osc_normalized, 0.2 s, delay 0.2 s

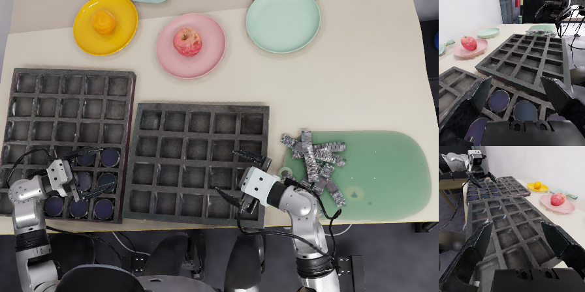R 261 -104 123, 43 87 -23, 90 -43 6, 82. L 277 194 96, 38 -86 -34, -92 -39 -6, 82. Camera 147 -203 867, 22 16 -96, 2 -99 -16

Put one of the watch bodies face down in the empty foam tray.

[0.000, 0.000, 0.000, 0.000, 0.000, 0.000, -1.00, 0.021, 0.011, 0.001, 0.198, -0.050, -0.086, -0.42]
